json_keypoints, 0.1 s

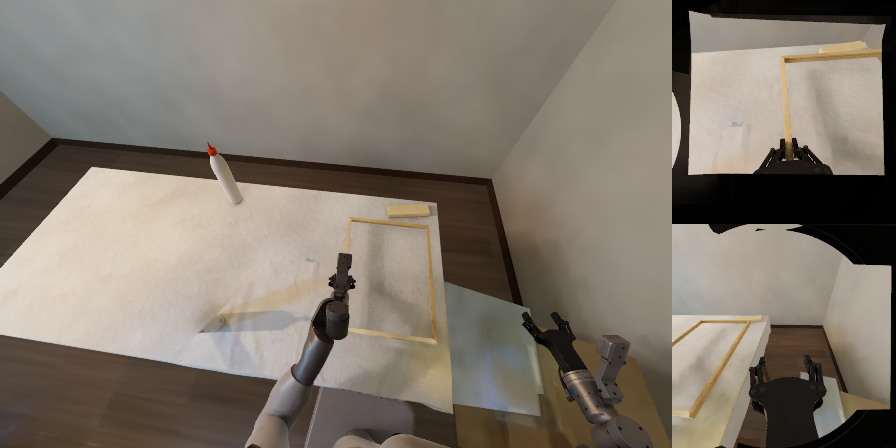R 471 -324 216, 92 29 -26, 29 -96 -4, 72. L 494 226 73, 76 12 -64, 16 -99 0, 12. Camera 143 142 942, 53 16 -84, 29 -96 -1
{"right": {"points": [360.1, -358.2, 246.7, 457.6, -279.5, 217.7, 484.1, -368.0, 214.1]}, "left": {"points": [402.9, 211.5, 149.2, 496.7, 210.3, 72.6, 491.5, 242.3, 72.6]}}

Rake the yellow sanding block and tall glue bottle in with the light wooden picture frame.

{"left": {"points": [436.3, 195.3, 146.1, 529.6, 201.7, 70.2, 526.1, 221.4, 70.2]}}
